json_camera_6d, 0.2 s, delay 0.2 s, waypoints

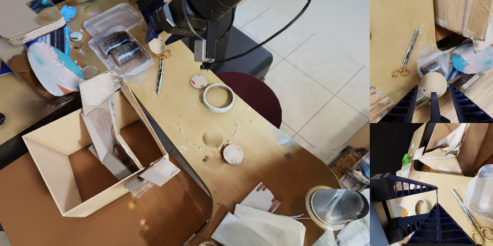R -73 -213 569, 9 99 14, -69 -4 72, 1. L -63 -195 566, -62 30 73, -72 16 -68, 58. Camera 549, 0 -46 -89
{"right": {"position": [-0.073, -0.213, 0.569], "rotation": [-0.717, 0.164, -0.678, -0.691, -0.036, 0.722], "gripper": 0.001}, "left": {"position": [-0.063, -0.195, 0.566], "rotation": [0.324, 0.939, -0.114, -0.716, 0.164, -0.678], "gripper": 0.058}}

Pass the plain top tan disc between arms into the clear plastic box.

{"right": {"position": [-0.079, -0.214, 0.571], "rotation": [-0.719, 0.165, -0.675, -0.689, -0.039, 0.724], "gripper": 0.000}, "left": {"position": [-0.058, -0.197, 0.561], "rotation": [0.325, 0.938, -0.118, -0.722, 0.165, -0.672], "gripper": 0.074}}
